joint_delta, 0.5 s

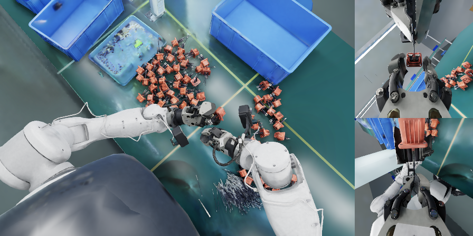R joints 5 -49 -1 -103 66 36 41, 363 33 316, -11 75 -65, -3 -66 -75, 0. L joints 79 -69 -58 -87 120 28 41, 432 51 300, 55 -65 53, -1 -63 -77, 42. Camera 203 -10 1034, 17 19 -97, 74 -68 0

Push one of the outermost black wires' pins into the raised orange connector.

R504486496532491490519499 L500500500499500500501458
